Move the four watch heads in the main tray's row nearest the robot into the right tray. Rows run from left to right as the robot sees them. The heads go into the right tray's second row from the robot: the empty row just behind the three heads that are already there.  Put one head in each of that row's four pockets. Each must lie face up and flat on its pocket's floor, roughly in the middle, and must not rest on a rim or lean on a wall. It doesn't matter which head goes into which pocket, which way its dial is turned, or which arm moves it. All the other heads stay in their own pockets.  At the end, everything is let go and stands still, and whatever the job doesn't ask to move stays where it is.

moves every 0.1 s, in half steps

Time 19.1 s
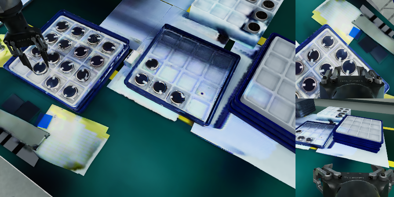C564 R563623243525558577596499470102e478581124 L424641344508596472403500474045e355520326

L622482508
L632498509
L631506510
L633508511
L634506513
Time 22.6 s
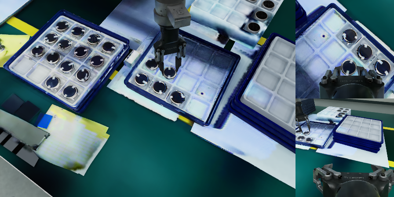C564 R563623243525558577596499470102e478581124 L519657349508596472403501475045e444541331

hold
hold
hold
hold
L499502498500500500514
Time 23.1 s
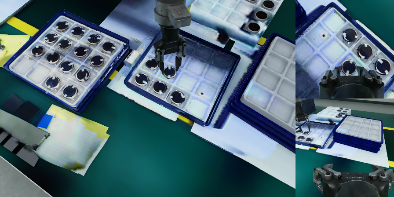C564 R563623243525558577596499470102e478581124 L519657349508596473403501475045e444541331

L499502498500500500509
L499500498500500500506
hold
hold
hold
L498482501
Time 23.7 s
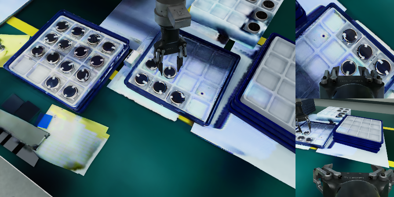C564 R563623243525558577596499470102e478581124 L519656349508596473403501475053e443539332

L498464501
L478442499497500499500
L458432492495500499500
L416446486493500500500
L387466473490502499500
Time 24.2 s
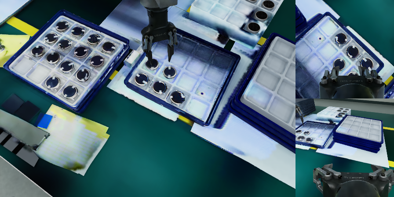C564 R563623243525558577596499470102e478581124 L508643349510595470404502474053e429528337

L364488468490502499500
L363494466490502499500
L363496463490504499500
L364496465490504499500
L365496467490502499500
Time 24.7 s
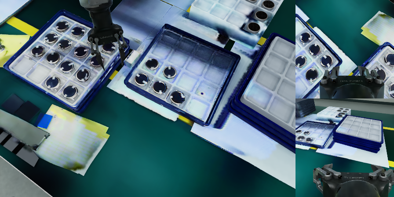C564 R563623243525558577596499470102e478581124 L472641343511592462403501474053e397520341

L365496470492502498500
L366494471492502498500
L367494470491500496500
L381498474492500498500
L389502476493500500500
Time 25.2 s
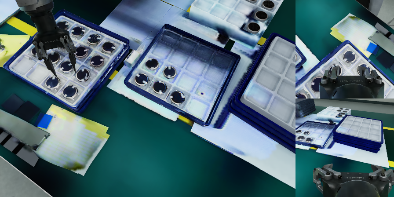C564 R563623243525558577596499470102e478581124 L439640338513589456403501474053e368520334

L421512483495502499500
L443522489495500499500
L474516494
L488508500
hold
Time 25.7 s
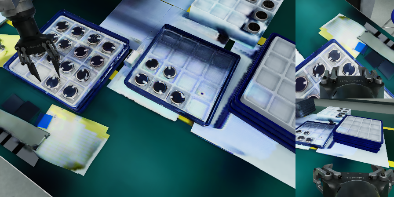C564 R563623243525558577596499470102e478581124 L430643335513588454403501474053e361522330

hold
L497516502
L497530502
L496532500
L497526502
L497520502
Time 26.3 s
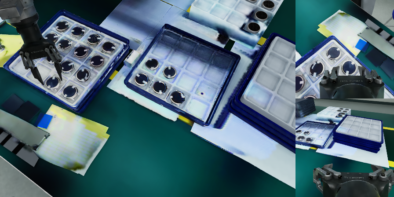C564 R563623243525558577596499470102e478581124 L430649336514588454403501474053e363523332

L497516502
L498508501
hold
hold
hold
L498502501500502500481
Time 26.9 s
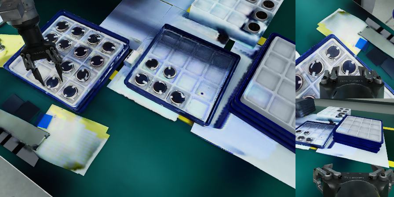C564 R563623243525558577596499470102e478581124 L429650336514588454403501474051e363524332

L498502501500502500481
L500500500500500500487
L500500500500500500490
L500500500500500500490
L500500500500500500490
L500484500
L500468500
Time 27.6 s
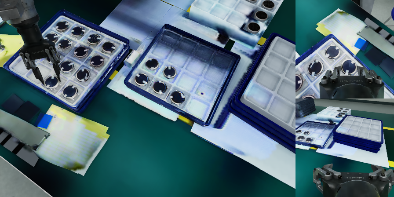C564 R563623243525558577596499470102e478581124 L429648336513588454403501475045e363523332

L526452501500488500490
L548444500500476500490
L584458502501464497490
L608478503501456497490
L620494500500456500490
